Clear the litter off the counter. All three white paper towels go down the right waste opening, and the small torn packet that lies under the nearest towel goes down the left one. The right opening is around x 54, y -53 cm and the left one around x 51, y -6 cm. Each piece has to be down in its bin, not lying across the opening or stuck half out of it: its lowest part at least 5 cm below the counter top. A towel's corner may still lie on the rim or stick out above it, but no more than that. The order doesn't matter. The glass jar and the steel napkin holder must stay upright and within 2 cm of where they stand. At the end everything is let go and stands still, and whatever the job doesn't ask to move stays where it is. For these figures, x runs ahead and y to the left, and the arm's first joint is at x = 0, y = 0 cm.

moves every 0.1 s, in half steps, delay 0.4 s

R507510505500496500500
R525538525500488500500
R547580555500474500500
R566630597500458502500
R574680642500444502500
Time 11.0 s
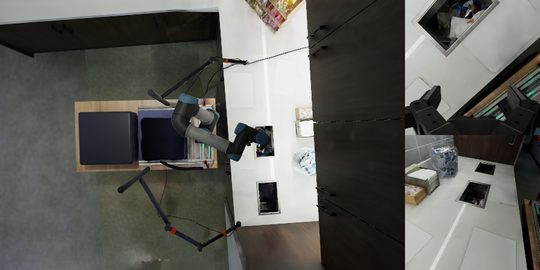C592 R587918230501600499435500424085

R557654624500452502500
R543682658500444502500
R517704685500436502500
R505668655500448502500
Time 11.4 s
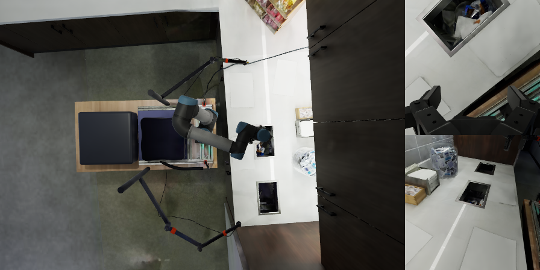C592 R593928237501600499444500417085

R479686676500442502500
R452692681500440502500
R453652645500452502500
R435652643500452502500
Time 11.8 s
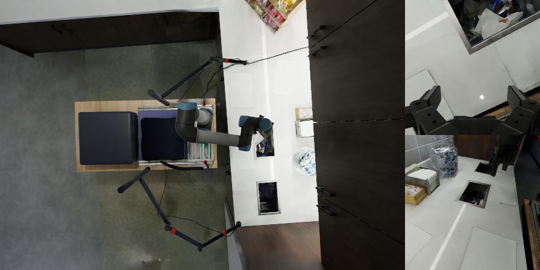C592 R599950256501600500466500406085

R426636624500458502500
R432612601500464502500
R446580571500474502500
R463552543500484502500
